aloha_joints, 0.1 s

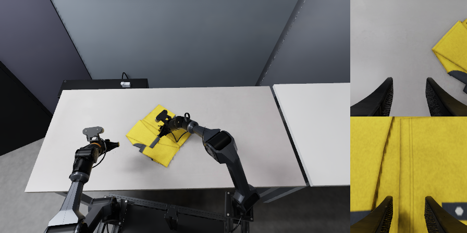R joints 42 129 -87 43 22 -49, 413 60 37, 32 52 -79, 76 -63 -11, 36. L joints -5 60 -37 5 34 -6, 265 326 171, 61 8 -79, 12 -99 0, 36. Camera -136 -2 1013, 54 -1 -84, -3 -100 -1
[-0.081, 1.039, -0.649, 0.081, 0.602, -0.106, 0.36, 0.736, 2.252, -1.520, 0.742, 0.385, -0.848, 0.36]

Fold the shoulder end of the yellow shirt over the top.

[-0.081, 1.039, -0.649, 0.081, 0.602, -0.106, 0.37, 0.736, 2.247, -1.525, 0.729, 0.393, -0.837, 0.37]
